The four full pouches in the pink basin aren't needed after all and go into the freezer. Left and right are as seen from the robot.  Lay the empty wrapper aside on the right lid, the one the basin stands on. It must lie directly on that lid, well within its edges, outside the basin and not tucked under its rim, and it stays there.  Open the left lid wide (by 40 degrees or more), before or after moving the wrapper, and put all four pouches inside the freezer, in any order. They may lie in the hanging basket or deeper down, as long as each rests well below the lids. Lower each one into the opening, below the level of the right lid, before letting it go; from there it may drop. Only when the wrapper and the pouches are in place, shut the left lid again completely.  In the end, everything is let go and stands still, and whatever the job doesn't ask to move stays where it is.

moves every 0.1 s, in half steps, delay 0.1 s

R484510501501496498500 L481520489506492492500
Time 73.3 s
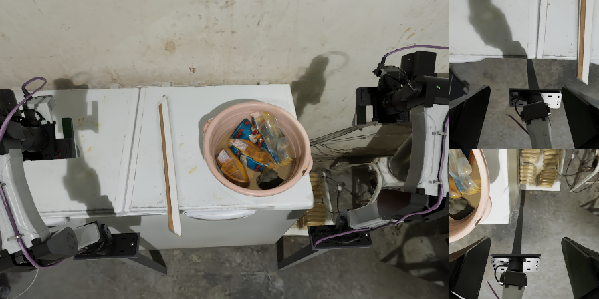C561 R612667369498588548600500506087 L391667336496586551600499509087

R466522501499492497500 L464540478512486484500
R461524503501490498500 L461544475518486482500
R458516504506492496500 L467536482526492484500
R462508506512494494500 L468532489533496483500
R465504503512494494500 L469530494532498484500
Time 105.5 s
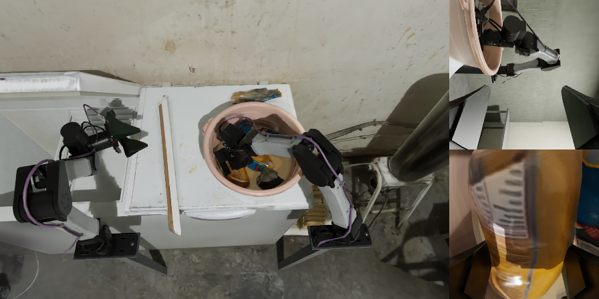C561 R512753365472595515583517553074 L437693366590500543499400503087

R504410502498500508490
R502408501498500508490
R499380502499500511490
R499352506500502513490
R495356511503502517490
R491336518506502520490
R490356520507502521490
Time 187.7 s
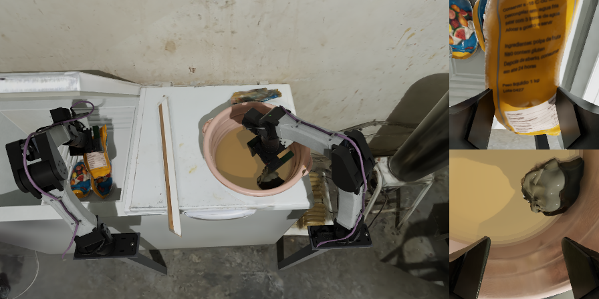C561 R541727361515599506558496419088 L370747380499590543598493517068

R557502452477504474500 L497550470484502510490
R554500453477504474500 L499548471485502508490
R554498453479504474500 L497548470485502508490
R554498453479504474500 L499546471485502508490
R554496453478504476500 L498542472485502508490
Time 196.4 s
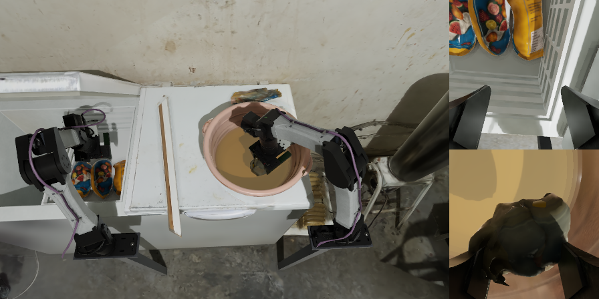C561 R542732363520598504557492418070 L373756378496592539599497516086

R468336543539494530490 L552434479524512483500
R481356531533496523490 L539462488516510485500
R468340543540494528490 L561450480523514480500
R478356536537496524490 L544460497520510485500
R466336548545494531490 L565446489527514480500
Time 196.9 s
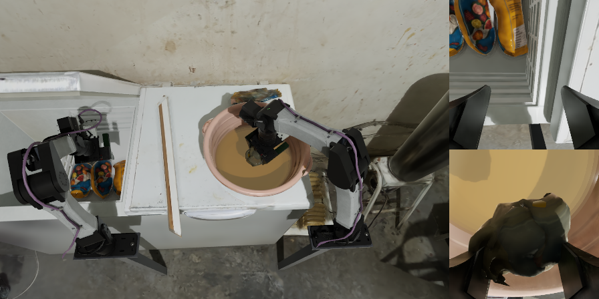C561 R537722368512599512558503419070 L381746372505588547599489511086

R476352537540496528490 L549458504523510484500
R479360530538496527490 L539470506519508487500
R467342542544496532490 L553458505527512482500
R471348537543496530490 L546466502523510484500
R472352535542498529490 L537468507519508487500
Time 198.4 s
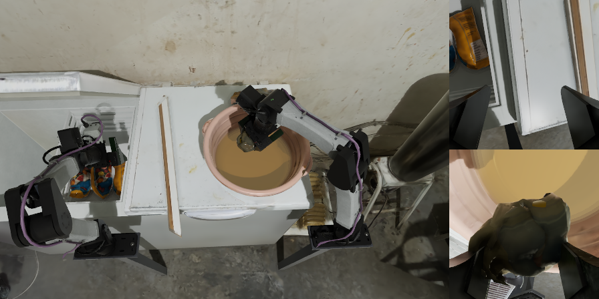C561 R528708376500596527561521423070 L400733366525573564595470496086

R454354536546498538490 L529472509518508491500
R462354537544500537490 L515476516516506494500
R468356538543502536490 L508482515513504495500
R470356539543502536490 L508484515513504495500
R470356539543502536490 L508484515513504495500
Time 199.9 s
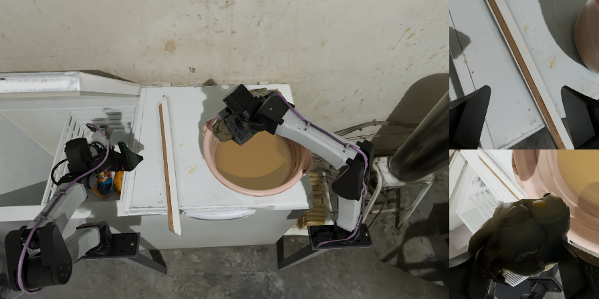C561 R505688375473580554558558443070 L423718362547544576586457472086

R393508515520502527490 L566444492526508477500
R395520520519504525490 L563446493526506479500
R391528519517504524490 L560442496526506479500
R391522519516504526490 L556442498527502480500
R395506520517504528490 L550446502527500480500
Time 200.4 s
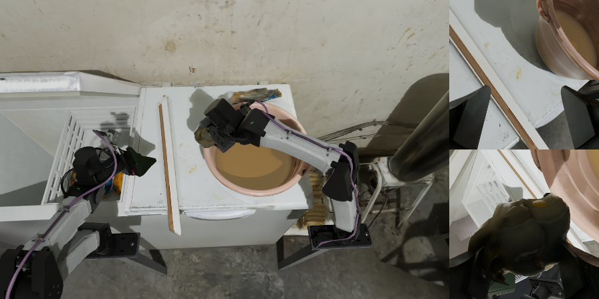C561 R490694372468575558559564450070 L438709357561525575575451455086

R415484525517506530490 L530458508520494485500
R420468528518508531490 L520462518518492486500
R428460530518508531490 L515466525519490489500
R428460530518508531490 L517472524516492490500
R432468527515508529490 L516480523512492493500
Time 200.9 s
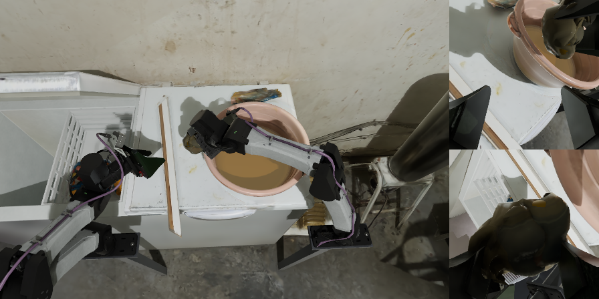C561 R480700371465573560559566454070 L447703356567510574567450446086

R438474523513508528490 L509480522512492493500
R442476523512508526490 L505484522512490494500
R447474523512508526490 L503488521510490494500
R446470525511508528490 L506488520507492495500
R446468525511508528490 L506488520507492495500
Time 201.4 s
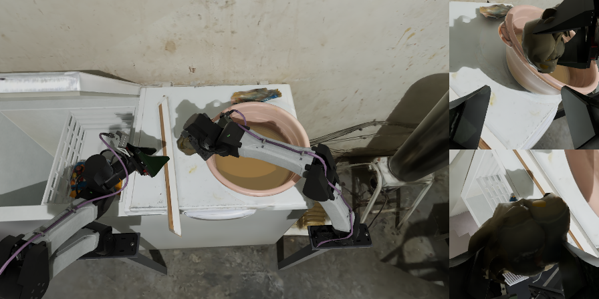C561 R475702370464571560559567456070 L451700357568504573564450442086

R448466526513508528490 L504488520506492496500
R453464524511508528490 L498490517506490496500
R457464524511508528490 L494494517505490498500
R461462526511508528490 L492498516503490499500
R461462526511508528490 L492502516500490500500
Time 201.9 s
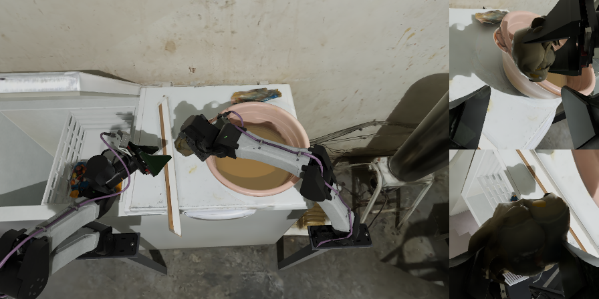C561 R473702370464571561559568456070 L453699357569500572563451440086

R463462527509508527490 L492504516500490500500
R463464527510508525490 L493502514500492500500
R465466523510508525490 L496500509500494500500
R468468520509506522490 L497498505
R475468515507504519490
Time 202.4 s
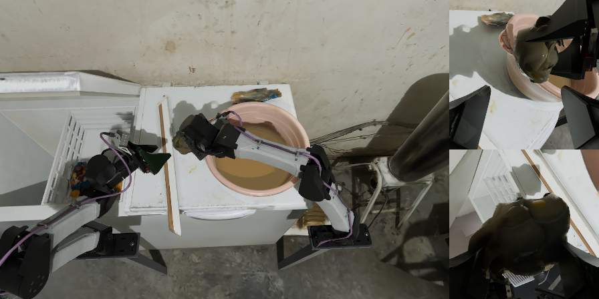C561 R471702372462568563555571456070 L452699359566500575565451443086

R480474510506502514490
R486480506505500509490
R489486504504500506490
R495492502
R496496498
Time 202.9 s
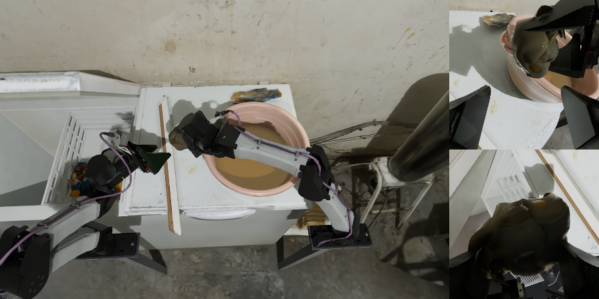C561 R469698373459563566549576457070 L452699359565500576566451443086

hold
hold
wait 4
L521488512
L542480524502502501500
L549476541
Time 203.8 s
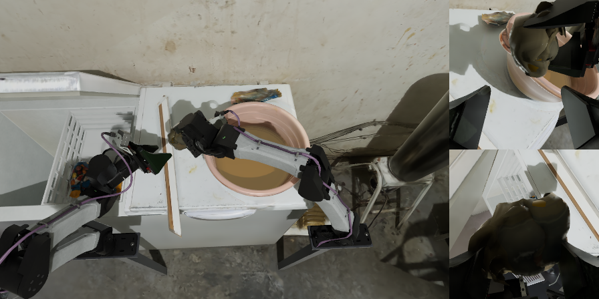C561 R468698373458563566549576458070 L454700359567501574565450443086

L540472555505496498500
L520476545508494497500
L518476542508494497500
L518476537510494498500
L517474533508496497500
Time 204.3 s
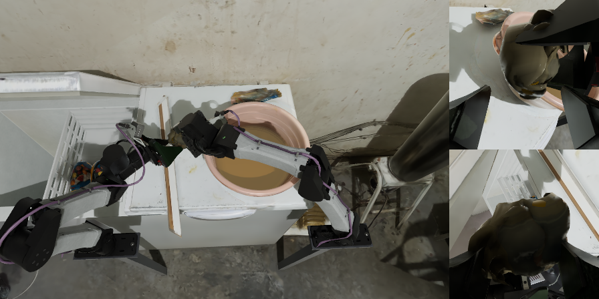C561 R468698373458563566549576458070 L461700365568504573565450443086

L516478532508496497500
L513480528508496497500
L515484529508496497500
L511482523508496497500
L509480522508496497500
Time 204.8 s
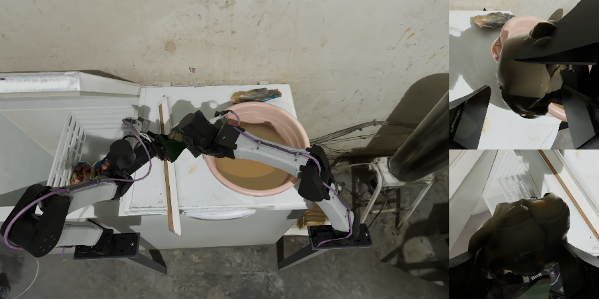C561 R468698373458563566549576458070 L465700370568503574565450442086

L509480522508496497500
L510482525505496498500
L510486525505496498500
L506484520505496498500
L504486515505496498500
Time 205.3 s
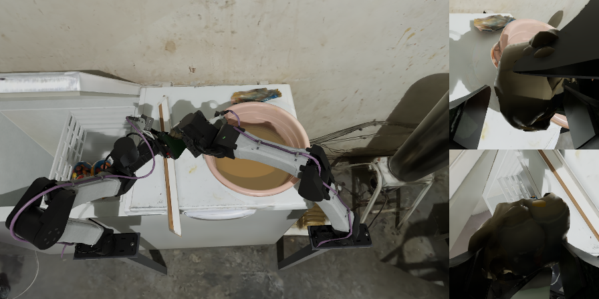C561 R468698373458563566549576458070 L467700372567502574565450442086

L501484512505496498500
L501484512505498498500
L499484511
L499484511
L500488509
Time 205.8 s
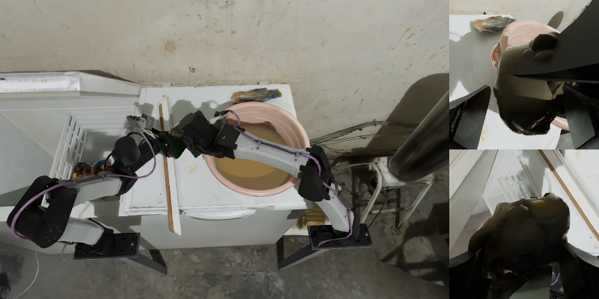C561 R468698373458563566549576458070 L468699373567501574565451442086

L498494508
L497498505
hold
hold
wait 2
L500500500500500500460
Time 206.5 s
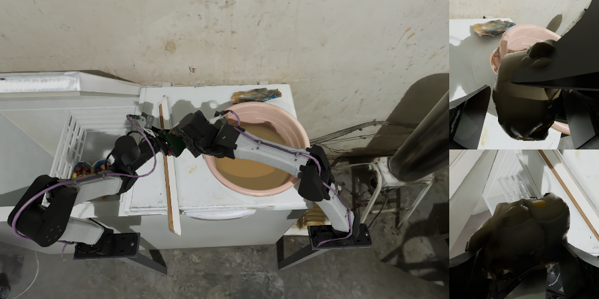C561 R468698373458563566549576458070 L468698374567500574565451442086

L500500500500500500460
L499500497500500500460
L499502497500500500460
L499502497500500500460
L501502498500500500460
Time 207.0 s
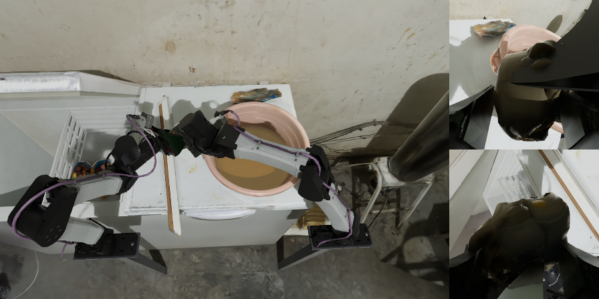C561 R468698373459563566549577458070 L468698374567500574565451442073

R502502501498498499518
R502502501498498499518
R502502501498498499516
R504512497
R503514495
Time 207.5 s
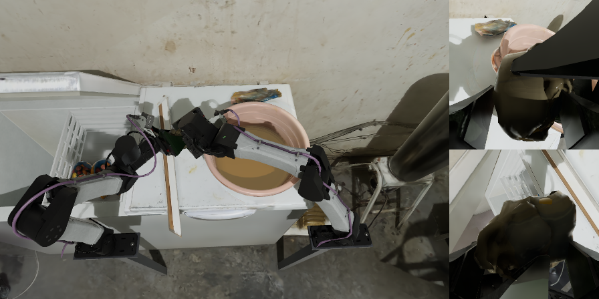C561 R468696373458562566548577458088 L468699374566500575565450443073

R503512495
R503512495
R515500483 L476500482499500502490
R525486467 L450504465498498504490
R538476458 L431508449496498505490
R556464458500500491500 L422506454495500506490
R568460464501500489500 L430494466495502506490
R577496464498498477500 L432470480503504504490
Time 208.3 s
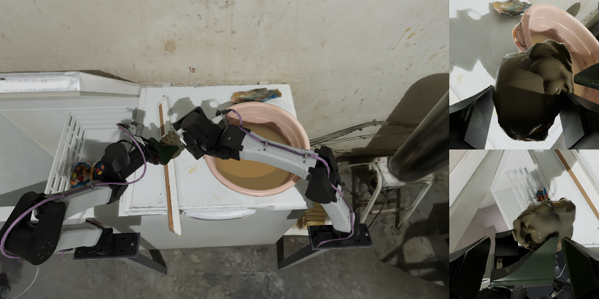C561 R469687369452558566543581461088 L455709368561515578572449453072

R584552467493496463500 L434452495510502503490
R585588470490494451500 L436448500513504502490
R591600473490492446500 L437458501509506504490
R580594476489492448500 L462456501510510503490
R591592477490490446500 L462454504511510505490
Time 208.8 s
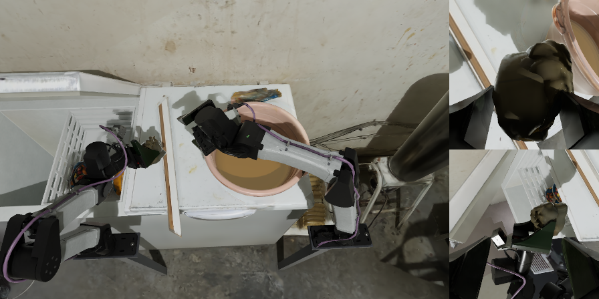C561 R477677366450554568543583465088 L436716366553530579579448467072

R602592482489488444500 L459446511513510506490
R616600485487486438500 L447442519513510506490
R602598482486488442500 L458430527520508505490
R600600477486486442500 L460436527519510507490
R603606470483484439500 L457452524512512508490
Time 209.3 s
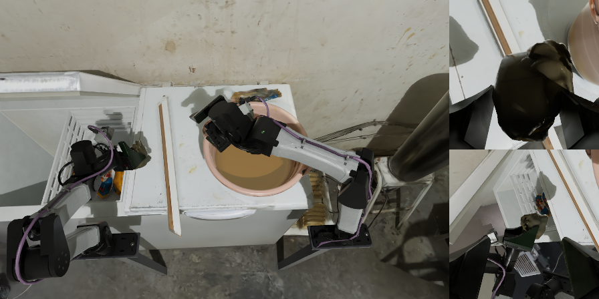C561 R487674368453556569550581469088 L424722364546542578584450477072

R593610469481484442500 L473452520511514505490
R598604472481484442500 L461460521508510506490
R583604471480486448500 L482452520512514503490
R595604468480486444500 L469462523507510503490
R606602469481484442500 L453470524503508508490
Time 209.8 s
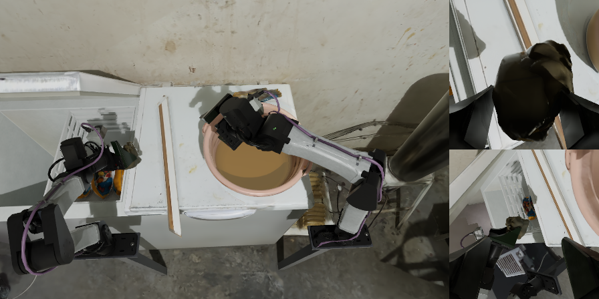C561 R496674368456559568560575473088 L413725364542551575588455482072

R617600470481482438500 L441478525500506509490
R626598469481482438500 L436484522497504512490
R602596467480484444500 L462474519503508508490
R604602464477484442500 L460482518500506509490
R602604463478482440500 L457486519497504510490
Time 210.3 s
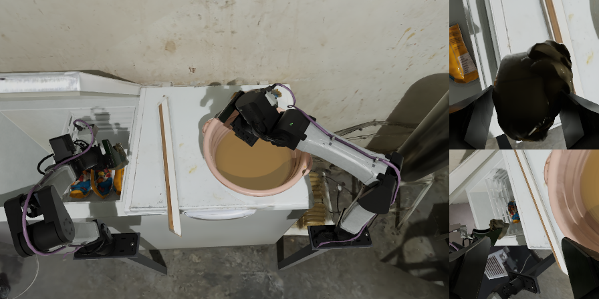C561 R508674370460562568570568478088 L401730365534562571592462489072

R592606462476484444500 L465480521500502504490
R603600461476484444500 L455488520497500510490
R612596461477482442500 L448494520492498512490
R601596460475484446500 L459488520497500507490
R598594458475486446500 L459490520497498507490
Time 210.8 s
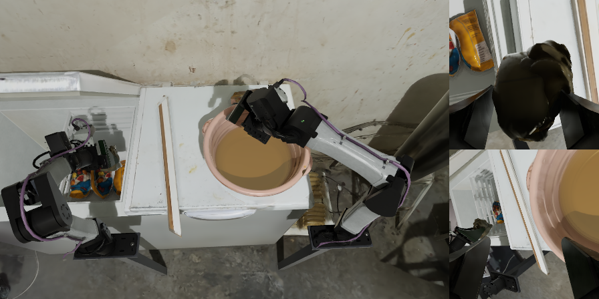C561 R517674371465565567578560483088 L392735365527571565595469495072

R603596456474482443500 L454498518493496510490
R620598458474482439500 L442512519485494513490
R609596457473484445500 L454502518490496511490
R598592454472484447500 L457496515493496510490
R601592451471482446500 L454502513490494511490
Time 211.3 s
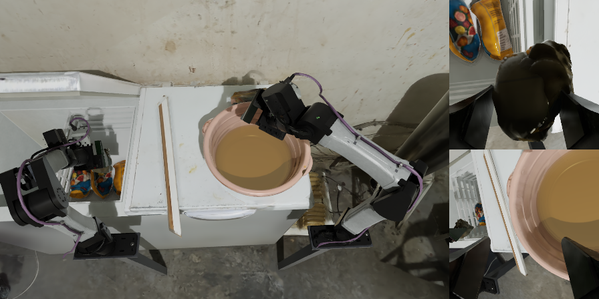C561 R528674372470567568585551488088 L383742365517580557597478503072

R617596454470480441500 L441516516482492514490
R605594453471484446500 L451508514488492512490
R594590448469484449500 L457504510489494510490
R599588448470482448500 L458512509489492510490
R617592450468480442500 L447530512483492512490
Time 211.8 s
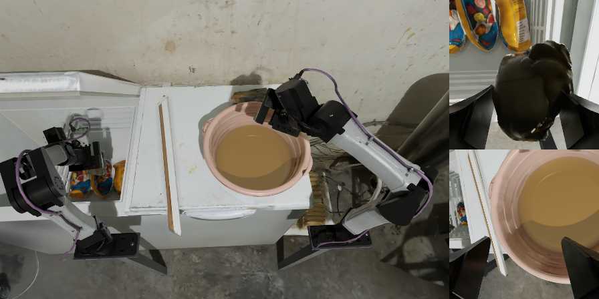C561 R539674373475569568591541493088 L374748365507587549599487509072

R604590450468484447500 L457522510487492509490
R590586446468484451500 L462512510491494509490
R565588443465486457500 L462518515493494510490
R556590443465488461500 L459536520492494512490
R549588444464492465500 L460544518491494509490
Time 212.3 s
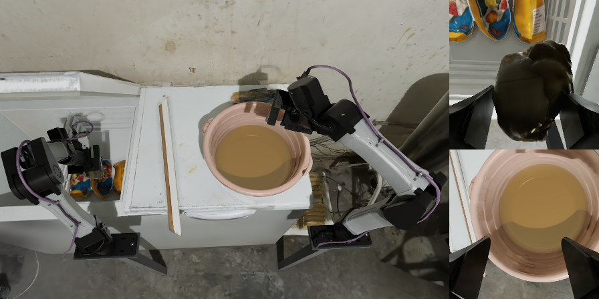C561 R548674374480570568595531497088 L369756364501592539599493513072

R548588446465492467500 L469552514492496507490
R548586447465494467500 L475556515493496505490
R546586447465494467500 L476558517496498505490
R542576449467496471500 L481562517496498505490
R536558457473496478500 L485564517495498502490
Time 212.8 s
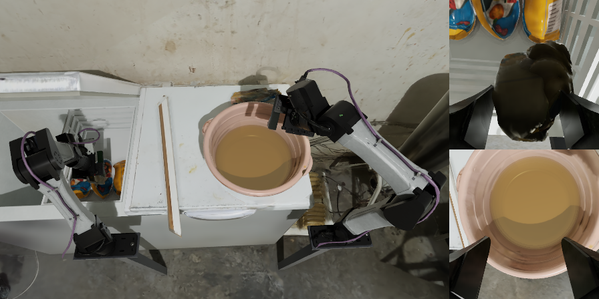C561 R550679372482575564597524498088 L366773364497595531599497516072

R527542466479498483500 L488560516495500502490
R523528476485500486500 L488540516
R516520481489500490500 L489530513497500501490
R511514487493500492500 L492526512
R505510494495500496500 L493526510496500500490
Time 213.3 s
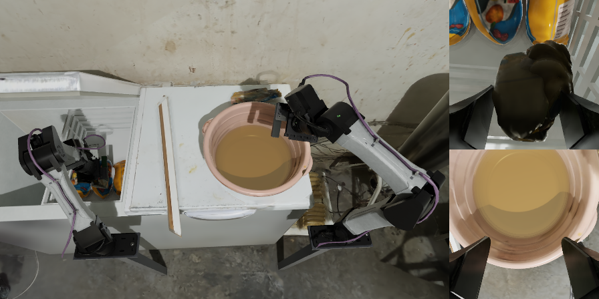C561 R554684367487581557598517498088 L364786365497596528599498517072

R502506496 L496526505
R500504500 L499520502494500499490
R499504502 L500514500494500499490
L500512500494500499490
L501510503494500499490
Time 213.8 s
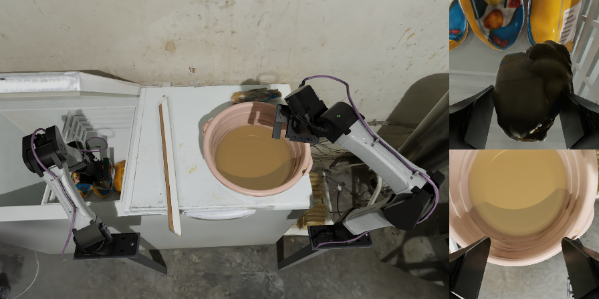C561 R554685367488582556599516497088 L364792366497596527599499517072

L502512501495500497490
L503510499495500497490
L503506499493500497490
L504500497493500497490
L503496499495500497490
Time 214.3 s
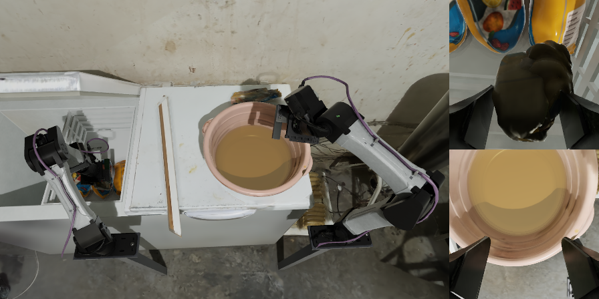C561 R554685366489582556599516497088 L363795366496596527599499517072

L506494496493500497490
L507494495493500497490
L507494495493500497490
L506496492493500497490
L508496488493500497490
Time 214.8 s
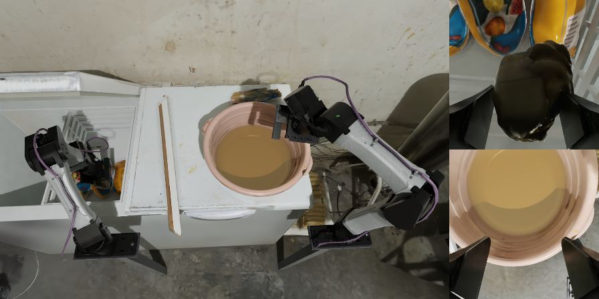C561 R554685367489582556599515497088 L363795367496596528599499516072

L509498486493498497490
L508498488495498497490
L503498493
hold
L499496502
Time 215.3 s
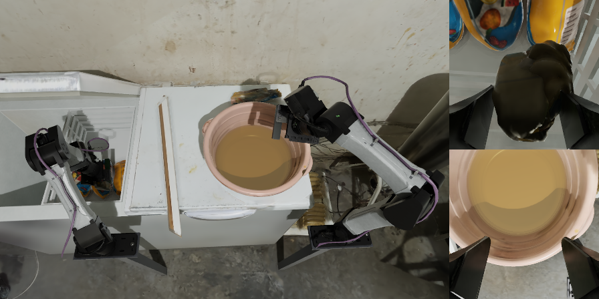C561 R554685367489582556599515497088 L364795366498597524599498516072

L498496504
L498496504
L498496504
L498496504
L499496502
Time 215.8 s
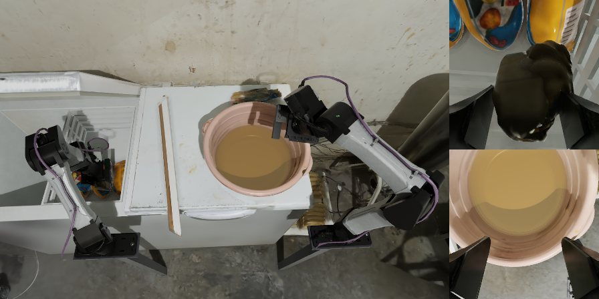C561 R554685367488582556599516497088 L364795366498597524599498517072

L499498502
L497498501
L497498501
L499498502502502501516
L499498502502502501515
L499498502502502501514
hold
L503508493
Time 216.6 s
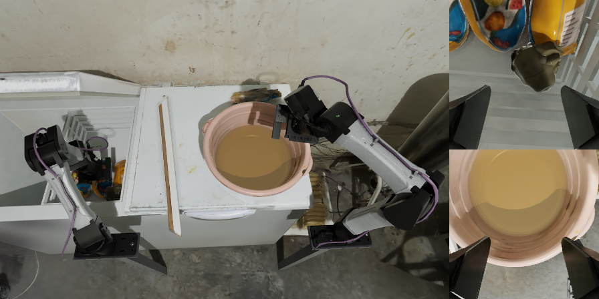C561 R554685367488582556599516497088 L363793367496597525599500517086

L506510492
L505462494503500499500
L505416494509500500500
L504374495515500501500
L505354503518502500500
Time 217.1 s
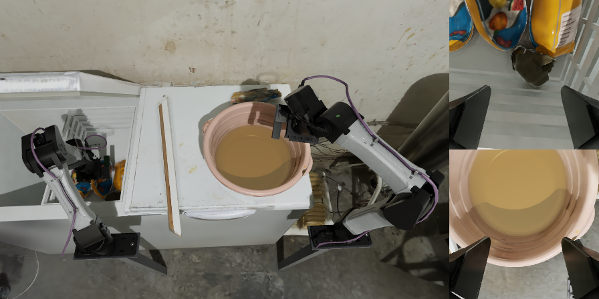C561 R554685367488582556599516497088 L362786367494595529599501517086

L511362492515502496500
L519376474511502492500
L523386458509502491500
L523388453509502491500
L520386450512502493500
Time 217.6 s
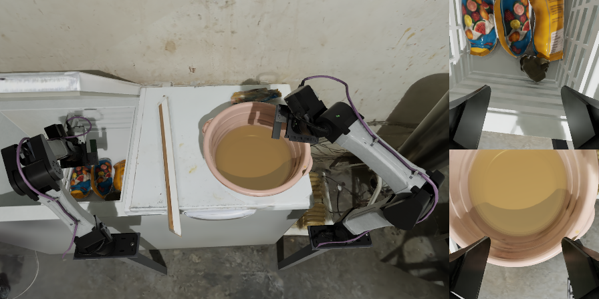C561 R554685367488582556599516497088 L361753371489588546598503518086

L518384449515502492500
L520388445517502493500
L520390445520502492500
L522394446520502492500
L521394448520504492500
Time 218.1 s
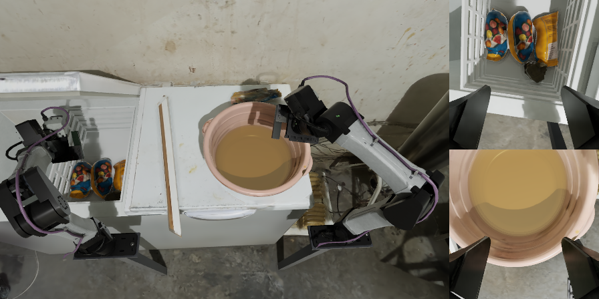C561 R554685367488582556599516497088 L360726366485578561598504520086

L521392452521504493500
L518384458523504493500
L514368471528506498500
L510360478529506499500
L511362486528508498500
